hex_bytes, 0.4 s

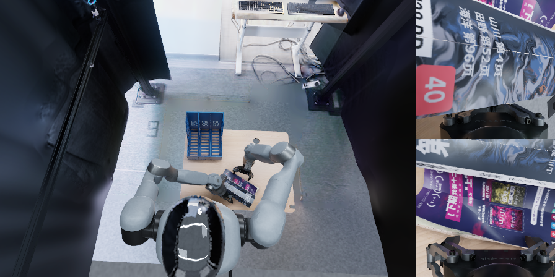R 234 1448 240, -15 90 -40, -93 0 36, 102. L 169 1448 74, 46 81 -37, 76 -57 -29, 0. Camera 1456, 0 94 35, 100 0 0

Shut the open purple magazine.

7797E07C5800800800000800800800800800800FFF
